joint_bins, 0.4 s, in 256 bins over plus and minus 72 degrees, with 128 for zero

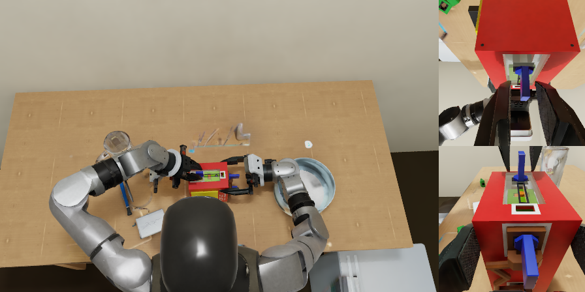R joints -33 -34 27 33 37 -17 78, 259 -47 116, 0 99 -13, 100 0 -2, 72. L joints -98 62 -92 -12 112 -27 36, 261 18 155, -2 -63 -78, 100 0 -2, 21. Camera -42 -15 1046, 39 -3 -92, -4 -100 1

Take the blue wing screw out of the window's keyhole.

129 127 129 126 128 131 126 99 126 128 125 129 128 132 128 0
